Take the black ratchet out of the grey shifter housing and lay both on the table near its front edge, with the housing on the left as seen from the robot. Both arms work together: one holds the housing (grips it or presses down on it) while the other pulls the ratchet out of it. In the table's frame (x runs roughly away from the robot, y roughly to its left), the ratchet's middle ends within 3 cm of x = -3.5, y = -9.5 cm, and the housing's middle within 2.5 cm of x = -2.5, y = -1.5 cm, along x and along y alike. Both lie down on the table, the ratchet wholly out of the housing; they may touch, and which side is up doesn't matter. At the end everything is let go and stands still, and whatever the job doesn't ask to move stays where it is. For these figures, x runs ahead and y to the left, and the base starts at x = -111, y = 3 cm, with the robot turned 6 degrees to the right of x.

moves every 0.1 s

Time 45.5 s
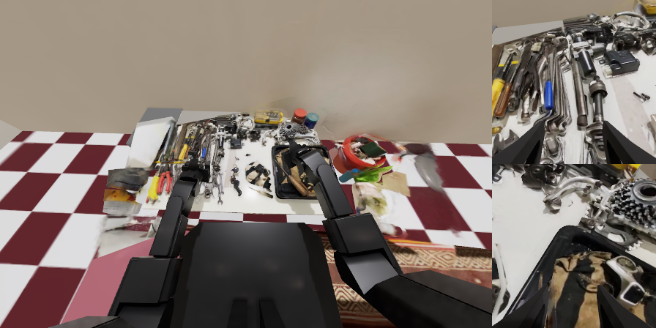C560 R544632344481572567588482545042e582603239 L452629330508542591599508488050e434604210

R469495496496486497500 L517499475505504497500
R474494500498489498500 L516501477503504498500
R473493501498489499500 L516506474501504498500
R468497497496486497500 L518501474505505497500
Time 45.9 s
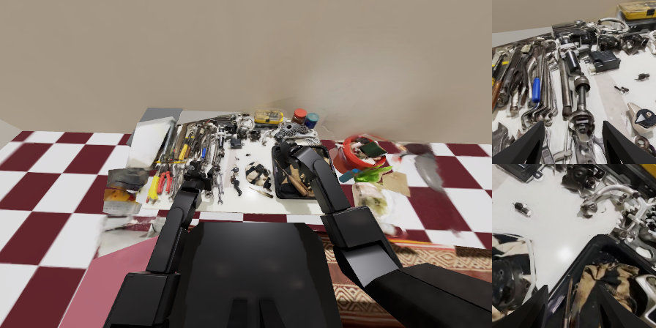C560 R533631341472576558577482561042e582602244 L457628322514535593598506483050e435603202

R473497499498489498500 L515502477503504498500
R472498499497490499500 L514507474501504498500
R465501495494487498500 L517502474504505498500
R469499499496489499500 L514504476502504499500
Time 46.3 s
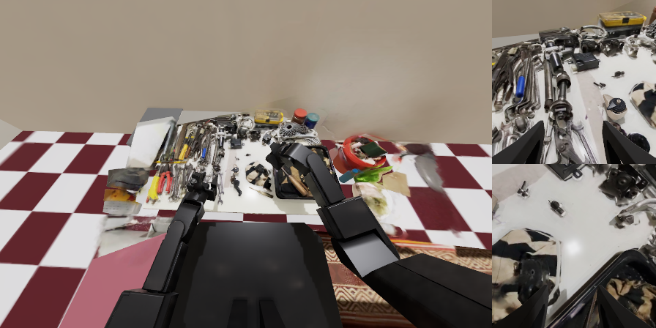C560 R524632339467582547565483574042e582601250 L463630312521530593597503478050e435600194

R465498500497489501500 L514507475502504499500
R460502495495486499500 L516504475505505498500
R465501497496489500500 L514507476502504499500
R463499499496489501500 L513512474500504500500
